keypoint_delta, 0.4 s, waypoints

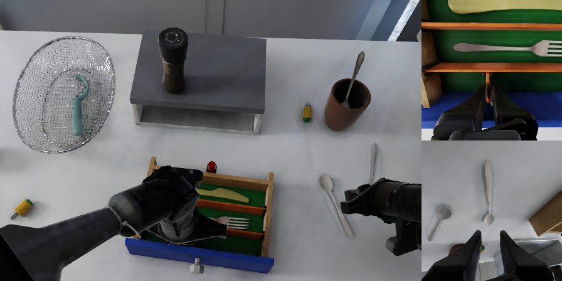R 301 777 314, -33 85 41, -93 -21 -31, 25. L -34 802 242, 1 100 3, 99 -1 -14, 11. Camera 861, 2 87 48, 100 -3 0

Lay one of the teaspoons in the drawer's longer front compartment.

R485554516493499499502500501 L500500500496500501504500499
